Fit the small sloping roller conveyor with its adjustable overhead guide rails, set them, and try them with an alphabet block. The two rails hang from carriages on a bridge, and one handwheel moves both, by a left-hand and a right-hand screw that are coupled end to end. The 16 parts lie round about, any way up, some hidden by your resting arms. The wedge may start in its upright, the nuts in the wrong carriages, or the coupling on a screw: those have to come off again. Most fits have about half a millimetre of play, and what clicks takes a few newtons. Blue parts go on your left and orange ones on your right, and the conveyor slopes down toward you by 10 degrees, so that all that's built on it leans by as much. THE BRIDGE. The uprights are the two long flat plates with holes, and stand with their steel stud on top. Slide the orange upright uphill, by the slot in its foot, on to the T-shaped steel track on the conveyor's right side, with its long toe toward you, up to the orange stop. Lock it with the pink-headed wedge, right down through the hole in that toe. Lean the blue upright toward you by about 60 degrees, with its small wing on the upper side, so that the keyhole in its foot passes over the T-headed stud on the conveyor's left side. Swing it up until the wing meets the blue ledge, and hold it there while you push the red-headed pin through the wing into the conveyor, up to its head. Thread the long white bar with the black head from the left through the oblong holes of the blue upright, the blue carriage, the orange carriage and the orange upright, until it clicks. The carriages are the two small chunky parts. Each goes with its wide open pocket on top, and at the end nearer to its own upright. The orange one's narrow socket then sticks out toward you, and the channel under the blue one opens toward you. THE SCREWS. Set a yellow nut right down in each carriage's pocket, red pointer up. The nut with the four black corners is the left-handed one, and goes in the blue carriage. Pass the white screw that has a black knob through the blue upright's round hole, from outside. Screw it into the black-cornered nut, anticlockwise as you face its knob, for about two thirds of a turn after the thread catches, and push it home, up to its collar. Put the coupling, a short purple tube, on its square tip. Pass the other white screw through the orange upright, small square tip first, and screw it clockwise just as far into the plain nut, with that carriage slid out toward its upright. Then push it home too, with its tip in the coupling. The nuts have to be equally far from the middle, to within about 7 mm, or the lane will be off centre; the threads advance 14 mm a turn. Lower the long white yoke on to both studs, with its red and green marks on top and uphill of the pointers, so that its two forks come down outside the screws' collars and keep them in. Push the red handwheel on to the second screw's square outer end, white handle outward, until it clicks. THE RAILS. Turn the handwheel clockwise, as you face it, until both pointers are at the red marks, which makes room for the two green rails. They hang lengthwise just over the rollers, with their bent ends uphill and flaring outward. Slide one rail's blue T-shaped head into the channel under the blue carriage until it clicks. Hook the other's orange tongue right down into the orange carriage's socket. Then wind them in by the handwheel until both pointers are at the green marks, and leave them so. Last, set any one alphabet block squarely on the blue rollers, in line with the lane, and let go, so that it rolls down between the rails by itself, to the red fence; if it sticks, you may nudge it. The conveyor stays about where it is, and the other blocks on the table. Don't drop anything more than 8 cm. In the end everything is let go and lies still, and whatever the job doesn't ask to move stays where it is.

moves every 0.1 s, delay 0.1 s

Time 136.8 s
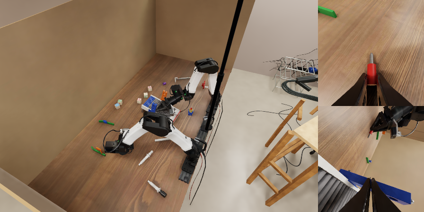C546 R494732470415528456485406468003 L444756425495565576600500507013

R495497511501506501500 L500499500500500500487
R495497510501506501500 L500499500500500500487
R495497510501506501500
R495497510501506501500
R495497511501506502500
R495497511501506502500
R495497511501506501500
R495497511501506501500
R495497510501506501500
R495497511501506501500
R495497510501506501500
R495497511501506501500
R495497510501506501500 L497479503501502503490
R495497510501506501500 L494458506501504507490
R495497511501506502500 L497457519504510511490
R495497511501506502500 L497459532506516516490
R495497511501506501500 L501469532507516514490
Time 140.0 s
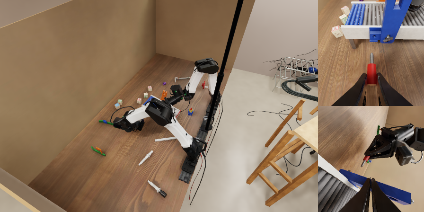C546 R494732470415528456485406468003 L470743462536553576583518448013

R495497511501506501500 L505500514504503499490
R495497510501506501500 L503500511504501499490
R495497511501506501500 L503500510504500499490
R495497510501506501500 L504501509503500498490
R495497511501506501500 L508501508503500496490
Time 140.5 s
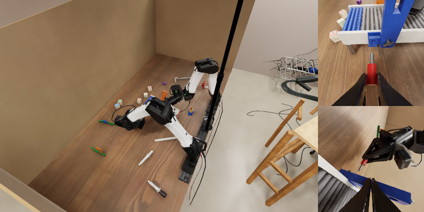C546 R494732470415528456485406468003 L472744465538553576582519446013

R495497511501506501500 L508500509503500497490
R495497510501506501500 L507500509503500497490
R495497510501506502500 L506498508503500498490
R495497511501506501500 L503497506503500498490
R495498511501506501500 L502496504503499498490
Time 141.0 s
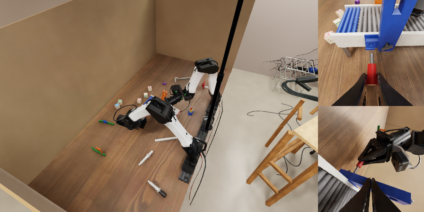C546 R494732470415528456485406468003 L474746467539553576582517446013

R495497510501506501500 L500495503503499499490
R495497510501506501500 L501495503503500499490
R495497511501506501500 L501494503503500500490
R495497511501506501500 L500495503503500500490
R495497511501506501500 L500496502
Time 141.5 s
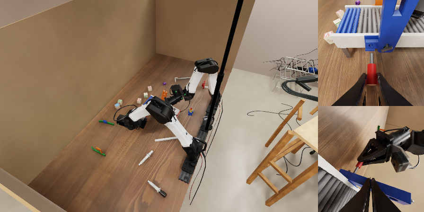C546 R494732470415528456485406468003 L474745467539551577583517447013

R495497511501506502500 L500496502
R495497510501506501500 L500497501
R495497510501506501500 L500498501
R495497511501506501500
R495497511501506501500
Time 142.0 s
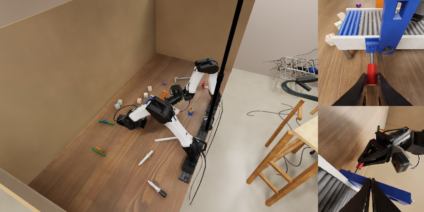C546 R494732470415528456485406468003 L474745468539550577583517447013

R495497510501506501500
R495497511501506502500 L499498500
R495497510501506502500 L499498500
R495498510501506501500 L499498500
R495497510501506501500
R495497511501506501500
R495497511501506501500
R495497511501506501500
R495497511501506501500
R495497511501506501500
R495497510501506501500 L501499502
R495497510501506501500 L502499504500499500490
R495497510501506502500 L503499505
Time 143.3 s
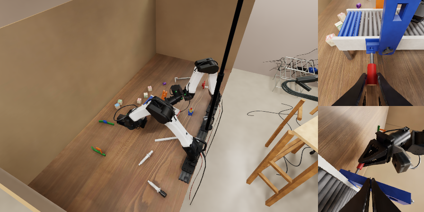C546 R494732470415528456485406468003 L474744469538550578583519447013

R495497511501506501500 L505501504500499499490
R495498511501506501500 L504502502
R495497510501506501500 L504503500
R495497510501506501500 L503502500
R495497510501506501500 L502501500
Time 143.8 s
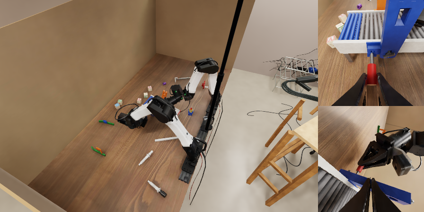C546 R494732470415528456485406468003 L475744470538550578583519448013

R495497510501506501500
R495497511501506501500
R495497511501506501500
R495497511501506502500
R495497511501506501500
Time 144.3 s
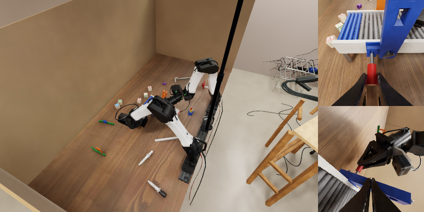C546 R494732470415528456485406468003 L475744470538550578583518448013

R495497510501506501500
R495497510501506501500 L501500502
R495497511501506501500 L502500503
R495497510501506501500 L503500504501500499490
R495497511501506501500 L503500505
R495497511501506501500 L504500506
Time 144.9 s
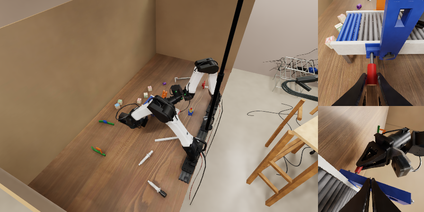C546 R494732470415528456485406468003 L476744471538550578583519448013

R495497510501506502500 L505500507
R495497511501506502500 L504499505
R495497511501506501500 L503499505
R495497511501506501500 L503500505499500498490
R495497510501506501500 L503500505
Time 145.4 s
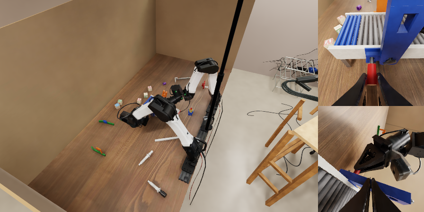C546 R494732470415528456485406468003 L478745473538549578583519448013

R495497510501506501500 L503500506
R495497511501506502500 L504500508500500500490
R495497511501506501500 L504500508
R495497511501506501500 L505499505500501500490
R495497511501506501500 L505498504501501499490
